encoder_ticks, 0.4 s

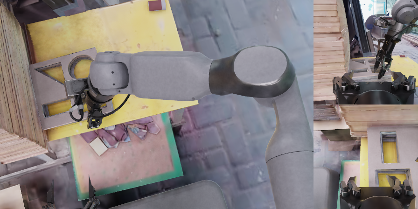R joints 18 79 -78 70 53 -39 -34, 482 134 58, -3 36 -93, 100 -1 -4, 70. L joints 126 -69 -30 -134 -11 -8 -6, 299 195 187, 95 -16 -26, -17 -99 1, 88. Camera 171 10 1204, 24 -7 -97, -29 -96 0
2252,2952,1156,2848,2647,1609,1658,70,3486,1263,1711,521,1917,1952,1984,88

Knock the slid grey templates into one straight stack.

2239,2981,1125,2800,2658,1635,1676,69,3486,1263,1711,521,1917,1952,1984,88
